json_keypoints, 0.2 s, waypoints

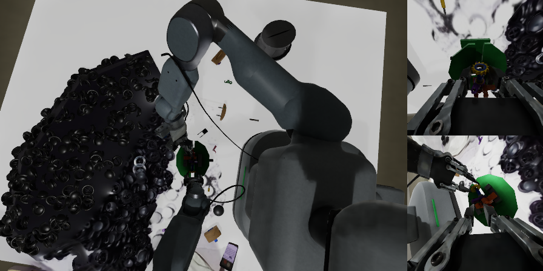R 314 -97 238, -32 55 -77, 76 -33 -56, 23. L 290 -7 173, 15 -30 -94, 98 16 10, 40. Camera 246 -89 1187, 2 -12 -99, -99 -16 0
{"right": {"points": [351.9, -163.4, 330.3, 297.3, -89.8, 250.0, 330.0, -104.1, 226.1]}, "left": {"points": [272.0, 29.1, 285.7, 319.0, -2.0, 175.6, 260.1, -11.7, 169.6]}}

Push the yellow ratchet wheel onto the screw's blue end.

{"right": {"points": [352.1, -163.3, 330.3, 297.3, -89.6, 250.1, 330.2, -104.0, 226.0]}, "left": {"points": [272.7, 25.6, 285.8, 300.0, -8.9, 173.7, 280.4, -12.2, 171.7]}}
